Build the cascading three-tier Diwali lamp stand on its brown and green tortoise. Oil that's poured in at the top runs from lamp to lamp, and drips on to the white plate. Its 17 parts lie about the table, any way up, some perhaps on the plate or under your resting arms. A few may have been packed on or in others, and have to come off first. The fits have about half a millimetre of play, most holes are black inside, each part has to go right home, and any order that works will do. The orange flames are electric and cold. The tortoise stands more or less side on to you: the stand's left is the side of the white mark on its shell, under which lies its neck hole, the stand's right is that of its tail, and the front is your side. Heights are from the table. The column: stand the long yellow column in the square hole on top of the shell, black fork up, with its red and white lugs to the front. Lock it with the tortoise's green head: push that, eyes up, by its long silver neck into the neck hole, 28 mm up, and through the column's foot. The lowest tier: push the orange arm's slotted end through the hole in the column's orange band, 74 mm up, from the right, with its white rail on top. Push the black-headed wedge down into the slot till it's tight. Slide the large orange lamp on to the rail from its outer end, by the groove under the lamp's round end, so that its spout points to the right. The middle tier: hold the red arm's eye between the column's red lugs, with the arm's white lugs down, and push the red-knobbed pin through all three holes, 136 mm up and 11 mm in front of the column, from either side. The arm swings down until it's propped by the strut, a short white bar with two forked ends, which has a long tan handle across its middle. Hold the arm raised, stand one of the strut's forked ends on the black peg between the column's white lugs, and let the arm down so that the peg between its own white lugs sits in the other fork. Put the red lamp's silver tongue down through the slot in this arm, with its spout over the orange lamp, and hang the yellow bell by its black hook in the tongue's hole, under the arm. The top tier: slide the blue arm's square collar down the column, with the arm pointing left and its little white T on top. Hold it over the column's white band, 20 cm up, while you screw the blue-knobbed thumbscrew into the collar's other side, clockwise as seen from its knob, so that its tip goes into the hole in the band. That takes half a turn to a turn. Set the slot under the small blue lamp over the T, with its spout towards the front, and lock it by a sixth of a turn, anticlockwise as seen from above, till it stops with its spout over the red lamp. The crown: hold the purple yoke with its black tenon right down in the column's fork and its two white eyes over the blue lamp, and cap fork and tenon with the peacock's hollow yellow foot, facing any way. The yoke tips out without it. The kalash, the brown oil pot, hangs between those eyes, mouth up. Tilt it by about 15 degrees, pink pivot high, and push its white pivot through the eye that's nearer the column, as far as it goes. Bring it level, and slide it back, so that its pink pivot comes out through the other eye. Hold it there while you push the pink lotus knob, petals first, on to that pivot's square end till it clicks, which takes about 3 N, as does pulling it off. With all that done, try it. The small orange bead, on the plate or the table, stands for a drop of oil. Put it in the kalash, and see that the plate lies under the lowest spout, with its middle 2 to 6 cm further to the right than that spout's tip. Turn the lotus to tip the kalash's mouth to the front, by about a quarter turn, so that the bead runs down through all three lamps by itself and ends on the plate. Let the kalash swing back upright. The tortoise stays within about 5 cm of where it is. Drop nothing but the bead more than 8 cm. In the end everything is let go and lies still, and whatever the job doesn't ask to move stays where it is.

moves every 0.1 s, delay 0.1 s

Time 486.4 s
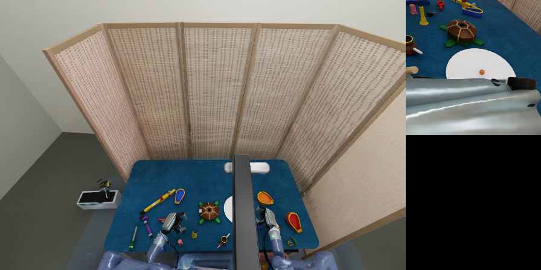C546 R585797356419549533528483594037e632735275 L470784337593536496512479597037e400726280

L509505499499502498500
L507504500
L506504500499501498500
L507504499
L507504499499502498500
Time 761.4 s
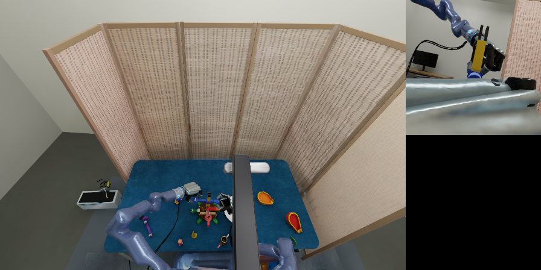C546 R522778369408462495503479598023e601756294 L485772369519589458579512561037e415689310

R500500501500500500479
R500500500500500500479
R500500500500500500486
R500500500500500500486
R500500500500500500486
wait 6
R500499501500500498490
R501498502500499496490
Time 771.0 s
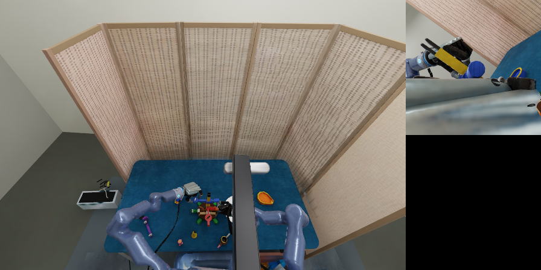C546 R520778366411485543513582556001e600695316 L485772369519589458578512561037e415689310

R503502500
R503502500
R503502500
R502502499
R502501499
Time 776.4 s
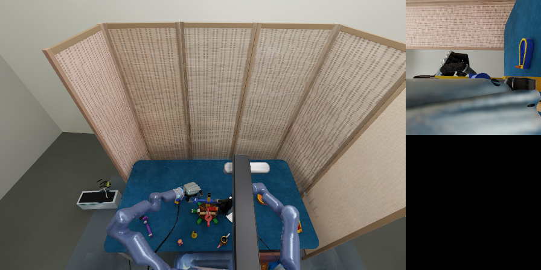C546 R518776369411489543491599507032e598707319 L485772369519589458578512561037e415689310

R502500502520502502500
R502499502520503501500
R502499502521502501500
R502499501521501500500e498482499
R501499501513500499500e495487501
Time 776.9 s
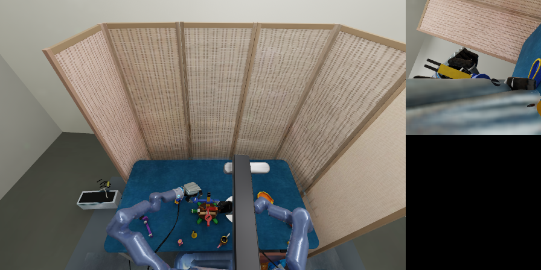C546 R518777369414471542489591540032e607703314 L485772369519589458578512561038e415689310

R499498499507497499500
hold
hold
R499498501
R499498501
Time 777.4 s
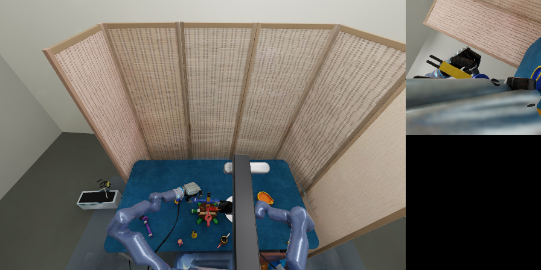C546 R519777369413468539489588547032e606700314 L485772369519589458578513561038e415689310

hold
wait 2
R501500501501498501496
R502501501501497503500
R504502503499499505495
R505503503500498504500
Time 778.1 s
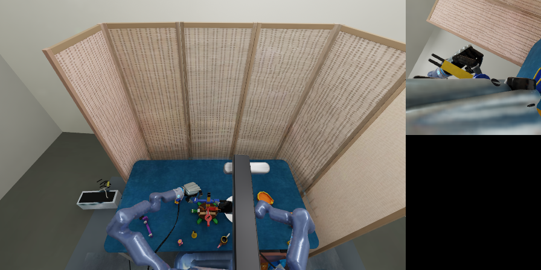C546 R518776369413466534485586548032e609705313 L485772369519589458578512561038e415689310

R506503503500498504500
R506503503500498503500
R507504502499498503500
R507504502500498503500
R504503503500499503493
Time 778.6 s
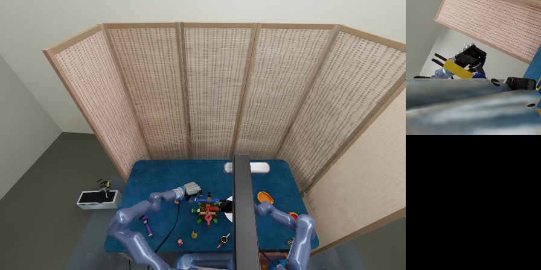C546 R520777369413461529478585548030e614715310 L485772369519589458578512561038e415689310

R499502501500500501493
R497501499
R498501497
R499500498500498501479
R499500498500498501479
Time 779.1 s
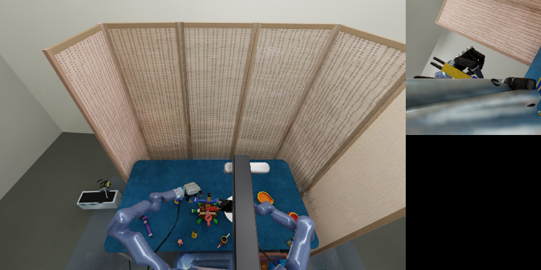C546 R520778371413460530477585548022e614718309 L485772369519589458579512561038e415689310

R499500498500500501484
R499500498500500500484
R499500498500499500484
hold
hold
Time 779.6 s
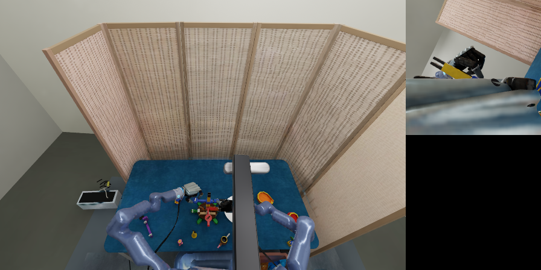C546 R520778371414459530477585548020e614718309 L485772369519589458579512561038e415689310

hold
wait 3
R499499498500501498490
R498499498500502496490
R498498498501502494490
R498498498501502494490
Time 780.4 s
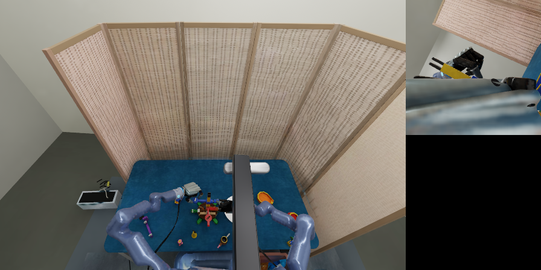C546 R520778370414462534481586547020e613713310 L485772369519589458579512561038e415689310

R498498499502501494490
R497498499502501494490
R498497499502501493490
R498497499502501493490
R498498499502499496490
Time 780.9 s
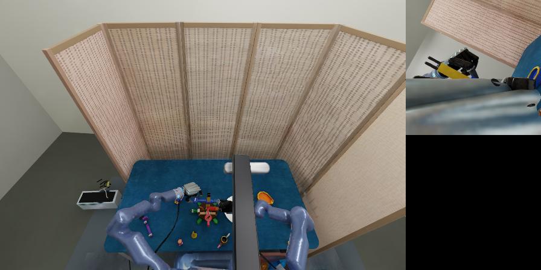C546 R520777370413471540492588547020e606700314 L484772369519589458578513561038e415689310

R498499499502498498490
R498499499
R498499499
R498499499e503503500
R498499499e503504499
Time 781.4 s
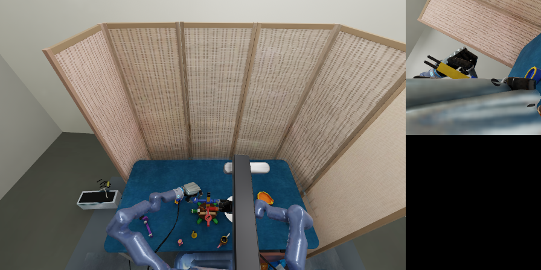C546 R520777370412473539495587548020e603696315 L484772369519589458578513561038e415689310

R498499499
R498499499
R498499499
R498499500493498500490
R499499500486498500490
R499500500479502503490
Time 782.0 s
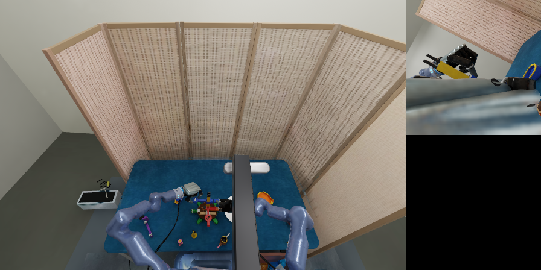C546 R520777370410475536495588548020e605698314 L485772369519589458578512561038e415689310

R499500500480501502490
R498499500480501501490
R498499500481500500490
R498499501481499500490
R498499500481499500490
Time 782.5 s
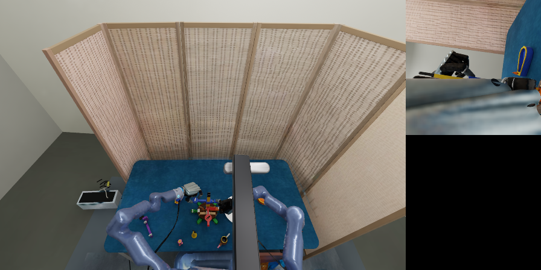C546 R520777370410488543494599515020e601706317 L485772369519589458578512561038e415689310

R498499499488500500490
R498499500496501501490
hold
hold
hold
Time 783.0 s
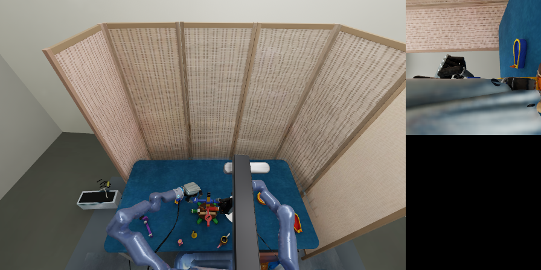C546 R520778370410496544494600498020e593709320 L485772369519589458578512561038e415689310

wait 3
R499499500500500500530
R499499500500500500530
R499499500500500500521
R499498502501501501506
R499498502
R499499503
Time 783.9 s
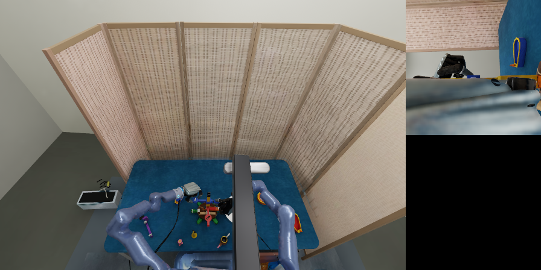C546 R520778369410496543494600498040e594709320 L484772369519589458578512561038e415689310

R499499503
R499498503
R500498503
R502498503504501505500
R505498502508501509500
R505498503514502507500
R504500503517504504500
